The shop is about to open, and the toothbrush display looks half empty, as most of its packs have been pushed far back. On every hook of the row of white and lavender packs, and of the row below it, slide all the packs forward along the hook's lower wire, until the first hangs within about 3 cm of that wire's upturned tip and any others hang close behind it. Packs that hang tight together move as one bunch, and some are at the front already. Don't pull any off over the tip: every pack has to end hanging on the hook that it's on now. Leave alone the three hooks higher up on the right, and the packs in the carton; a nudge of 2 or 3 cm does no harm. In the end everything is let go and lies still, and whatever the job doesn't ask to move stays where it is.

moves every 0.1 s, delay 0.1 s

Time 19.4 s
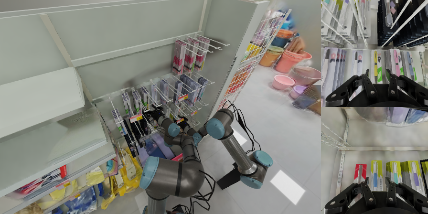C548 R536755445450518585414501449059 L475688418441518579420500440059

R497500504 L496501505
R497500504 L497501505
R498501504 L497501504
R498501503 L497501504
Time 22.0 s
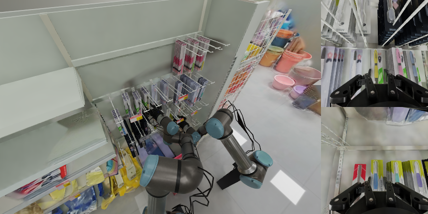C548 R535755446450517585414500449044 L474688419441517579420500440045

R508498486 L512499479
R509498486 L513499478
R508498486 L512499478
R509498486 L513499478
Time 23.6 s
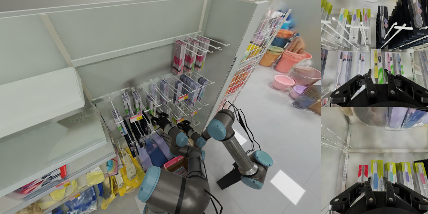C548 R543755433450517585414500449044 L486687399441517579420500440045

R508498485 L512500478
R506498489500500500514 L509500483499500500514
R504498493500500500513 L506501488499500500512
R503498496500500500513 L503501493500500500512
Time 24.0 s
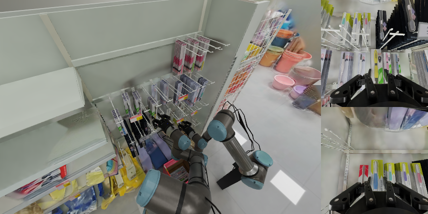C548 R545755430450517585414500449044 L489687395441517579420500440045

R502498498500500500513 L502501496500500500512
R501498498500500500513 L501500498500500500511
R501498499
R500498499
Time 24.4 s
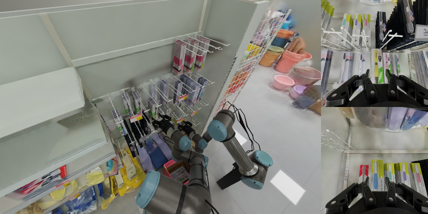C548 R545755430450518585414500449057 L490687394441517579420500440057

R500498499
R500498499
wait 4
R503500495 L502501495
R506500490 L505500491
R509500485 L507500487
R511500482 L509500485
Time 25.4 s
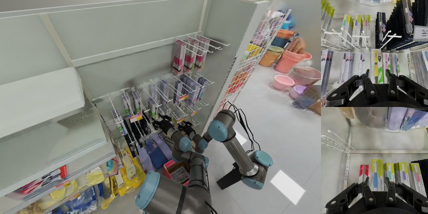C548 R547755428450518585414500449057 L491687392441518579420500440057

R512500480 L510500484
R512500479 L510500483
R512500479 L510500483
R512500479 L510500482
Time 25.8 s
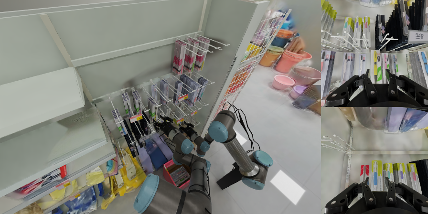C548 R549755423450518585414500449057 L493687389441518579420500440057

R505500481500500500482 L503500483500502500490
R497500482500501500482 L496500484500505500490
R490500484500501500482 L489501485500507500490
R486500485 L485501486500508500490
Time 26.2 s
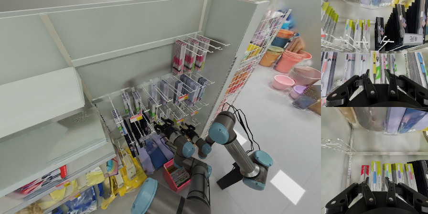C548 R550755419450518585414500450050 L493687384443518580418500442051

R483500486500502501489 L482501486500508500500
R482500487 L482500487500508500500
R483500487 L482500487500508500500
R486501490 L486500490500507500500
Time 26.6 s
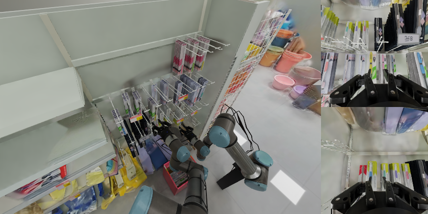C548 R546754415451517586413500451039 L489688381449518584415500448047

R487502491 L487500491501506500500
R488502492500501500500 L488500492501506500500
R489502492 L488500492501505500500
R489502492 L488500492500505500500
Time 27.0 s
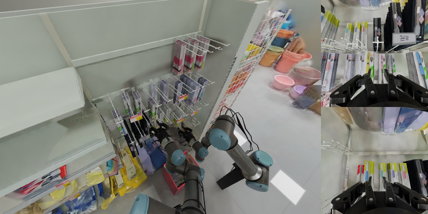C548 R543754413452517586413500451039 L486688379453518587412500452047

R490502493 L489500492500505500500
R490502493500501500500 L490500493500505500500
R491502494 L491500494500504500500
R492502495 L492500494500504500500
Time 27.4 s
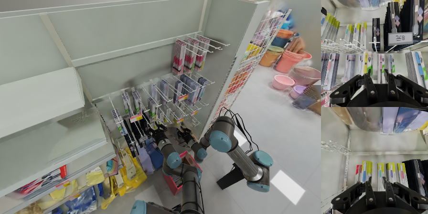C548 R541754411453517586412500452039 L483688377457518589410500456047

R493502495 L493500495500503500500
R493502496 L493500495
R494502496 L494499496500503500500
R494502497500501499500 L494499497
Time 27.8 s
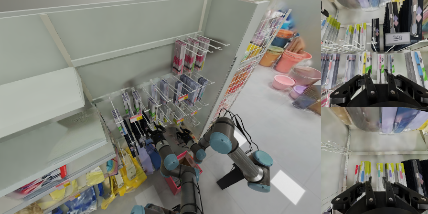C548 R539754410453517587412500452039 L482688376459518589409500458047

R495502497 L495499497
R495502497 L495499497501502501500
R496502498 L496500497
R496502498 L496500497501502500500
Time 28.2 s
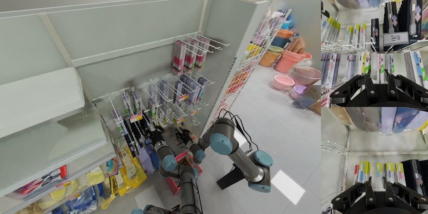C548 R538754409454517587412500453039 L481688375460518590408500460047

R496502498 L496500498
R496502498 L496500498
R496502498 L497500498500502500500
R497502498 L497500498
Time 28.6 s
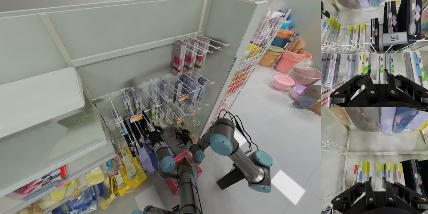C548 R537754408454517587412500453039 L480688374462517591408500461047

R497502498 L497500498
R497502498 L496500498
R496502498 L496500498500502500500
R497502499 L497499498
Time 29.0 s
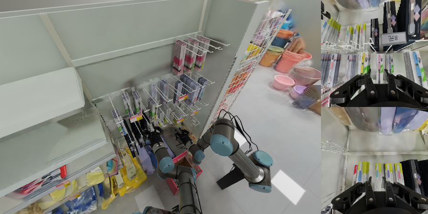C548 R537754408454517587412500453039 L479688374463517591407500462047

R497502499 L498499498
R498502500
R499502500
R499502500
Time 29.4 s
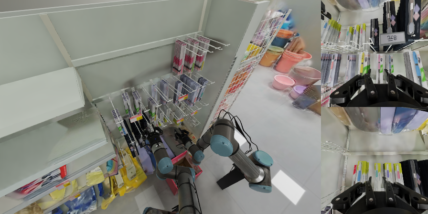C548 R536754407454517587412500453039 L479688374464517592407500463047

R499503500
R499503500
R499502501
R500502501
R500502501
R500502501
R500502501
R500502501
R500502501
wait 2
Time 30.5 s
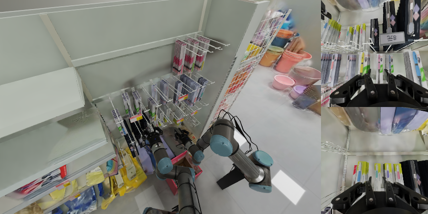C548 R536755408454518587412501453039 L479688373464517592407500463047

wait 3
R497499503 L497500506
R495499507 L494500511
R492500511 L491500516
R491500514 L489500519
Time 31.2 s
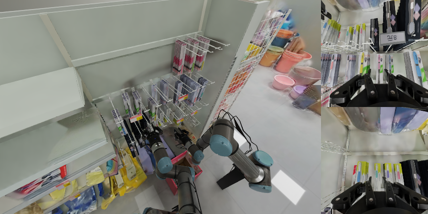C548 R535755409454517587412500453039 L478688375464518592407500463047

R490501515 L488500520
R490501516 L488499521
R491501515 L489499519
R491501515 L489499520
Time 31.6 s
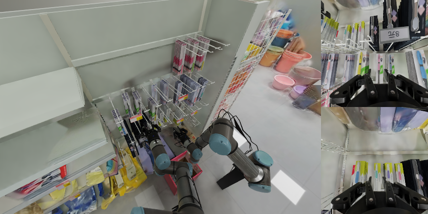C548 R533755412454517587412500453039 L475688380464518592407500463047

R491500515 L489499520
R490500516 L488500521
R490500516 L488500521
R490500517 L488500521
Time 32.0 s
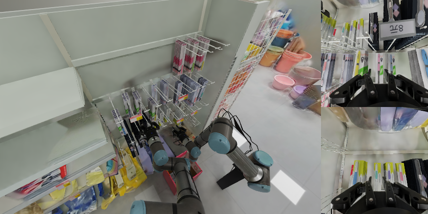C548 R531755416454517587412500453039 L472688385464518592407500463047

R490501517 L488500522
R491501515 L489499520
R491501515 L489499520
R490501515 L489500520
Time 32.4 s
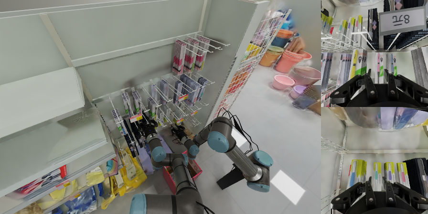C548 R528755420454517587412500453039 L469688390464517592407500463047

R490500516 L488500520
R490500516 L488500521
R490500516 L488500521
R490501516 L488500522
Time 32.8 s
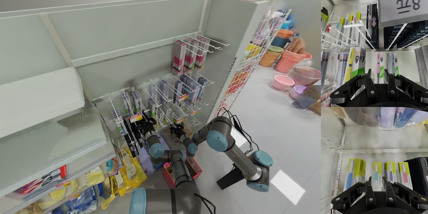C548 R526755424454517587412500453039 L467688395464517592407500463047

R491501515 L489500520
R490501516500501500521 L491500515500500500514
R489501518500501500521 L494500510500500500514
R488501519500501500521 L497500505500500500514
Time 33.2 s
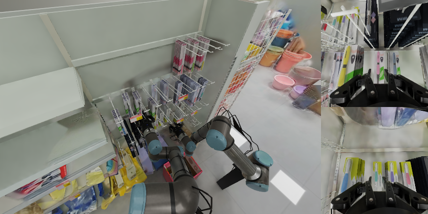C548 R523755428454517587412500453043 L464688399464517592407500463051

R488500520500500500521 L498500502500500500514
R488500520500500500514 L499500501500500500506
R490500516
R491501515 L498500504
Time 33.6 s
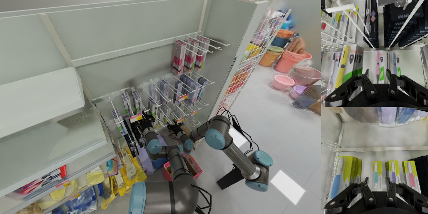C548 R521755432454517587411500453060 L464688399464517592407500463061

R492501513 L496500508
R493501512 L494500511
R493501511 L494501512
R494501510 L493501512
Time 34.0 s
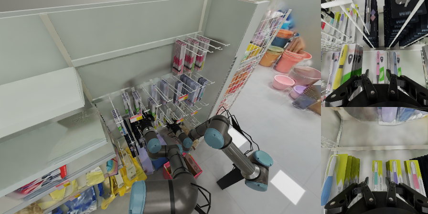C548 R519755435454517587411500453060 L463688401464517592407501463061

R494501510 L494501512
R495500509 L494500511
R495500508 L495500510
R496500507 L495500509
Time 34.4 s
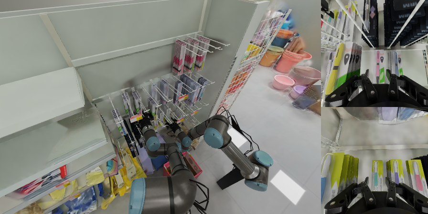C548 R517755437454517587411500453060 L461688404464517592407501463061

R496501506 L496500508
R497501506 L496500507
R497501505 L497500506
R497501505 L497500506
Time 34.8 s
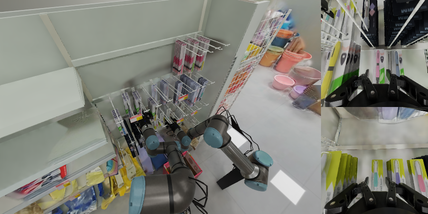C548 R516755439454517587411500453060 L460688406464517592407501463061

R497501504 L497500505
R498501504 L497500505
R498501503 L498500504
R498500503 L498500504
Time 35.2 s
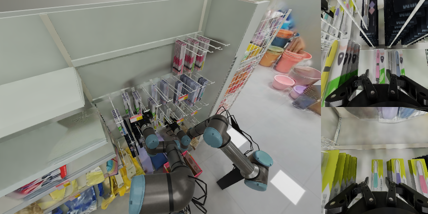C548 R516755440454517587411500453060 L460688407464517592407501463061

R498500503 L498500504
R498500503 L498501504
R498501503 L498501504
R498501503 L498501504
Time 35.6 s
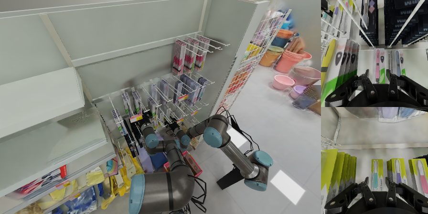C548 R515755441454517587411500453060 L459688408464517592407501463061

R498501503 L498500503
R499501503 L498500503
R499501503500500500460 L498500503500500500460
R499501503500500500460 L498500503500500500460
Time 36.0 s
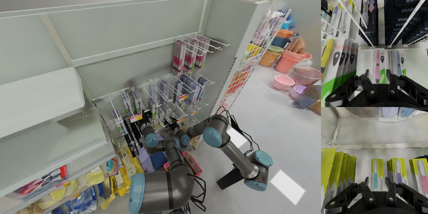C548 R515755441454517587411500453060 L459688409464517592407501463061

R499501502500500500460 L499500502500500500460
hold
R499500501499500499467 L499500501499500500469
R500500501499500499476 L499500501499500500476
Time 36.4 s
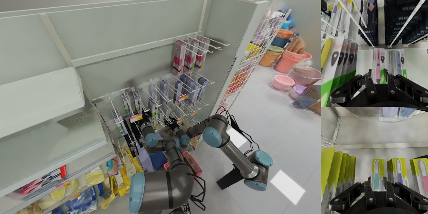C548 R515755442454517587412500453044 L459688409464517592407501463044

R500500500499500499476 L499500500499500500476
R500500500500500500476 L500500500500500500476
hold
hold
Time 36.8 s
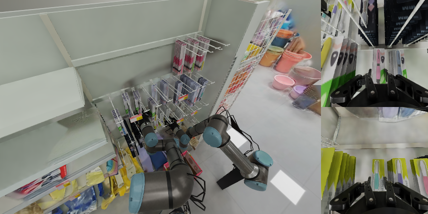C548 R515755442454517587411500453044 L459688410464518592407500463044

hold
R501498498 L501499498
R502497496 L502498496
R505497491 L504498491
R508497486 L507497486
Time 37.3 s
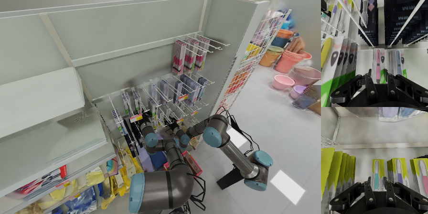C548 R515755442454517587411500453044 L459688409464517592407500463044

R510497483 L509498482
R512497480 L510498480
R513497479 L511499479
R513497479 L511499479
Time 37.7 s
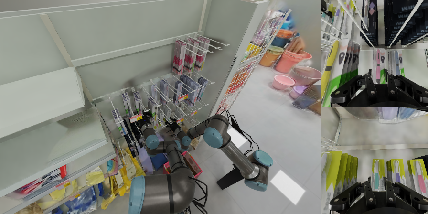C548 R517755438454517587412500453044 L461688405464517592407500463044

R513497479 L511499479
R513497479 L511499478
R513497479 L511499478
R513497478 L511499478
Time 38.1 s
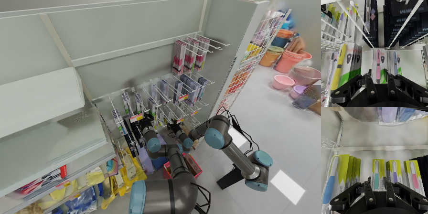C548 R521755432454517587412500453044 L464688399464517592407500463044

R513497478 L511499478
R512497478 L511499479
R512497479 L511499478
R513497479 L511499478
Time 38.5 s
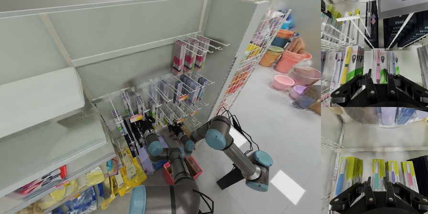C548 R524755428454517587412500453044 L466688395464517592407500463044

R513497478 L511499478
R513498478 L511499478
R513498478 L512499478
R513498479 L511499479
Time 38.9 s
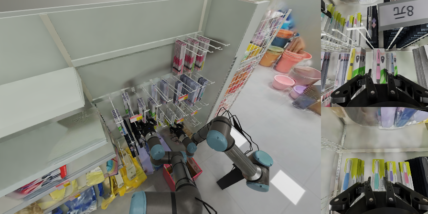C548 R527755423454517587412500453044 L469688390464517592407500463044

R510497484500500500514 L509499484500500500514
R507497489500500500514 L506499489500500500514
R504497493500500500514 L503499493500500500514
R502497496500500500514 L502500496500500500514
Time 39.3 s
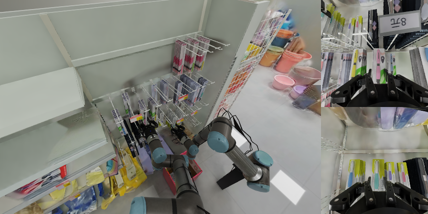C548 R529755419454517587412500453044 L471688386464517592407500463044

R501498498500500500514 L501500498500500500514
R501498499
hold
hold
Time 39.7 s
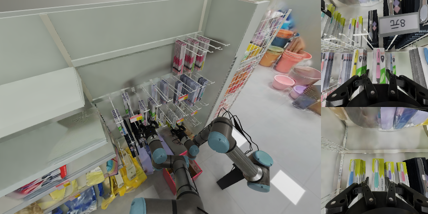C548 R529754418454517587412500453058 L471687386464517592407500463058

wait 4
R502501496 L503500495
R505501490 L506500490
R508501485 L509500485
R511500481 L510500482
R512500479 L511500480
R512499479 L512500479
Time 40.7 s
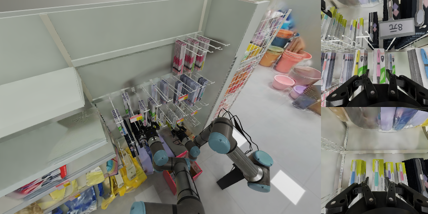C548 R531754415454517587412500453058 L473687382464517592407500463058

R512499478 L512500479
R512499478 L512500479
R505500480500500500469 L504501481500499500475
R498500483500500500469 L496501482500498500475
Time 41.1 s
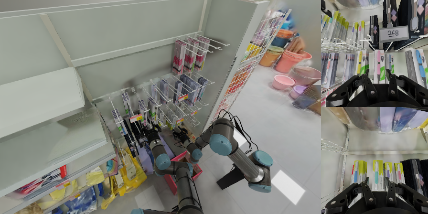C548 R534754410454517587412500453058 L476687377464517592407500463058

R491501485500500500469 L489501484500498500475
R487501486 L484500485500497500490
R484501487500500500477 L481500485500497500485
R483502488500500500492 L481500486500497500500
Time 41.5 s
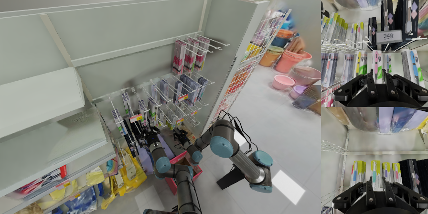C548 R532754406454517587412500453027 L474687373462517591408501461033

R484503488 L482500487500497501500
R487503491 L485500490
R488503492 L486500491500497500500
R489503492 L487500491
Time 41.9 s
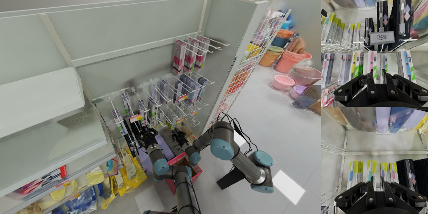C548 R528754404454517587412500453027 L469687370459517590409500459033

R489503492 L488500492
R490503493 L488500492500498500500
R490502493 L489500493
R491502494 L490500493
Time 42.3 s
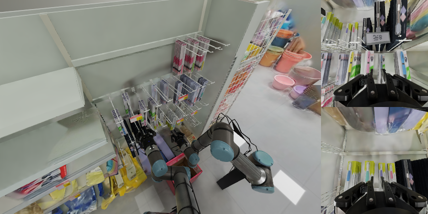C548 R526754402454517587412500453027 L466687368458517589410500457033

R492502494 L491500494499498500500
R492502495 L491500494
R493502495 L492500495
R494502496 L493500495
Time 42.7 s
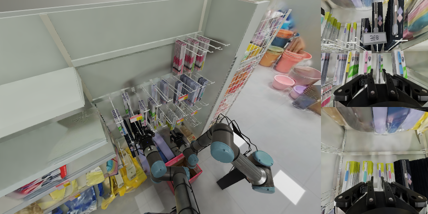C548 R524754401454517587412500453027 L465687367457518589410500456033

R494503496 L494500496
R495503496 L494500496500499500500
R495503497 L495500497
R496502497 L495500497
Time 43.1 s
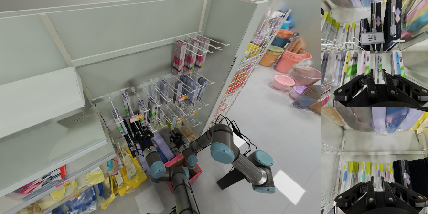C548 R523754400454517587412500453027 L463687365456518588410500455033

R496502497 L496500497
R496502497 L496500497
R497502497 L496500497
R497502497 L496500498500499500500
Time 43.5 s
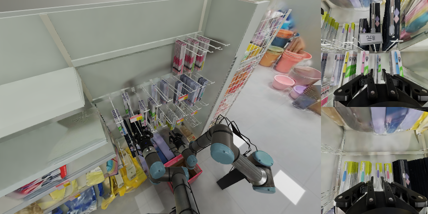C548 R522754399454517587412500453027 L462687365456518588411500455033

R497502498 L496500498
R497502498 L496500498
R496502498 L496500497
R496502498 L496500497
